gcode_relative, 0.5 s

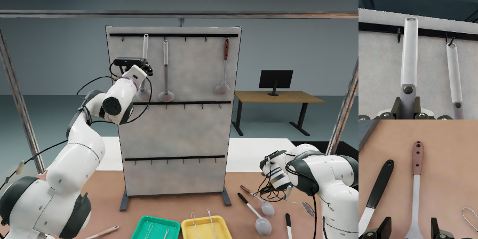R 630 -545 125, 46 20 -87, 40 -92 0, 51. L 590 181 931, 94 -17 29, -18 -98 -1, 19. Camera -394 -2 1057, 92 1 -38, 2 -100 0

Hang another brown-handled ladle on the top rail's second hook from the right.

T1 G91 G1 X0.0 Y0.0 Z0.0 A0.0 B0.0 C0.0 S51.4
T2 G91 G1 X0.2 Y0.2 Z-0.3 A0.0 B0.0 C0.0 S0.2
